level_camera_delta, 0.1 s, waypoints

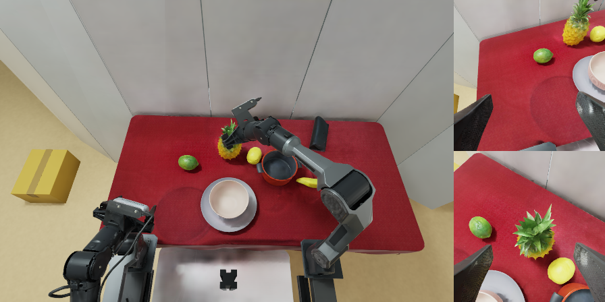R 32 735 503, -36 78 51, 82 1 57, 99. L -269 707 226, 14 58 80, 97 10 -24, 100. Camera 962, 0 87 50, 100 0 0

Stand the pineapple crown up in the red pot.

R502498502499500500501 L500500500
